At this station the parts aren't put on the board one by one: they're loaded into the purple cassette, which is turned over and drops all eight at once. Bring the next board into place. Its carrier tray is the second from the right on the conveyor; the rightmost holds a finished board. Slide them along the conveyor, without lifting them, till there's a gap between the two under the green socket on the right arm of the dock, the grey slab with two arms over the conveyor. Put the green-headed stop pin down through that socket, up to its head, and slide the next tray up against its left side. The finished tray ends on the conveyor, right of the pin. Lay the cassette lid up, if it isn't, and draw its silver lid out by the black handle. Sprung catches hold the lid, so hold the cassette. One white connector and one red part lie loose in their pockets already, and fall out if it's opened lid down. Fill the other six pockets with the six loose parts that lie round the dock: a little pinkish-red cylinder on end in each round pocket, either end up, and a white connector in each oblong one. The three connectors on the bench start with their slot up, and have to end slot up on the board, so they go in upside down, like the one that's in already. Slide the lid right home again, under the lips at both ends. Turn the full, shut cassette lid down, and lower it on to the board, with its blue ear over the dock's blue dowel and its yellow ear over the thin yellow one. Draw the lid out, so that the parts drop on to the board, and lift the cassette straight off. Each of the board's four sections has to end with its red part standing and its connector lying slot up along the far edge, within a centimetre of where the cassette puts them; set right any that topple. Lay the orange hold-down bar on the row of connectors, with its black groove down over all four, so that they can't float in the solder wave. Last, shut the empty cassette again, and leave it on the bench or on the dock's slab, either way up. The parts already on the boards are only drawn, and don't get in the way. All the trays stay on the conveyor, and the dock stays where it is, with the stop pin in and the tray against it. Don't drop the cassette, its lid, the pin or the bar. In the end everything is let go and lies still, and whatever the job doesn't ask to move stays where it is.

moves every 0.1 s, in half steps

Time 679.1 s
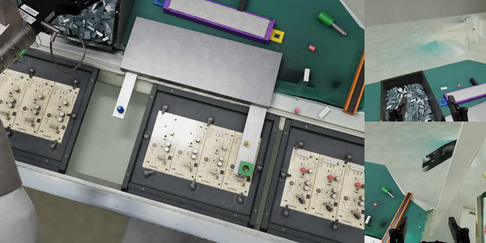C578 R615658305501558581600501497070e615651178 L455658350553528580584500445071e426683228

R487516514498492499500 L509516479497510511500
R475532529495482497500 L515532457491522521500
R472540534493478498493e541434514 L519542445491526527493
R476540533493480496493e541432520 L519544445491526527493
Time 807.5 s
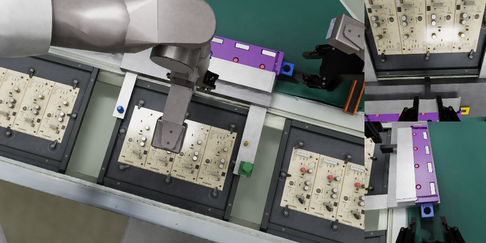C578 R554698321436573524534498594041e619627230 L501694311502600508404500527029e427590295

R516500504492482492500
R514500507496486493500
R508500506499494496500
hold
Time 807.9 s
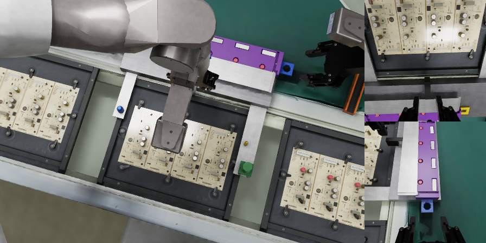C578 R556698321437576517527500596043e617626235 L501694311502600508404500527029e427590295

hold
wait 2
R481522505 L501522502
R461546510 L501546504
R466542503 L500542500
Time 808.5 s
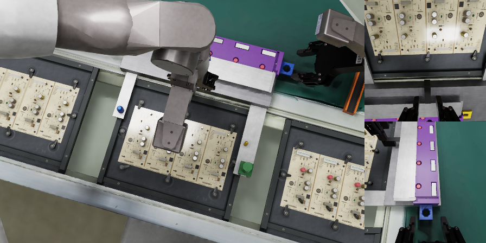C578 R551702323437576517526500596043e615627237 L501699312502600508404500527029e428592296

R476534502 L499534498
R477530508 L502532501
R482526503498500501485 L502536499
R493514498498500501485 L502532499e505532509
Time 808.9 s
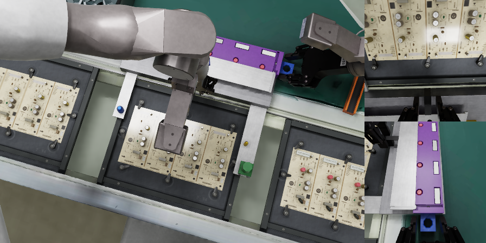C578 R548707324437576517526500597035e613630239 L501705312502600509404500527029e430595297

R502506499500502500462 L502520499498500501471e500526506
R499504498500500500470 L503508497498498501471
R499502498500500500475 L504500499500498500482
R499502498500500500475 L502500499500500500489
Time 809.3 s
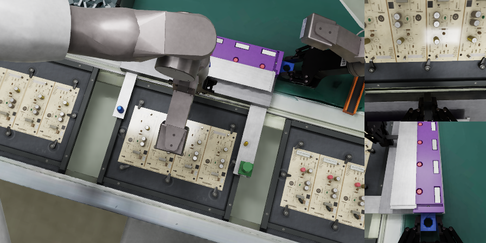C578 R548707324437576517526500596026e613630239 L501707312502600508403500526012e430598298

R499502498500500500475 L502500499500502500489
L502500499500502500489
L504498507496500501490
L507496512494500502490
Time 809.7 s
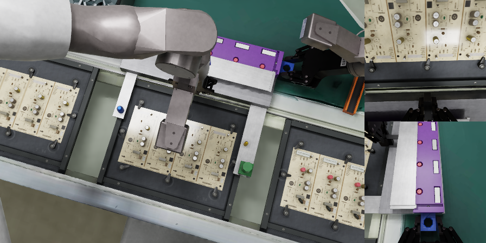C578 R548707324437576517527500596026e613630239 L501707313501600506404500526012e430598298

L511494524496500501490
L512494528496500501490
L513496532
L512498530
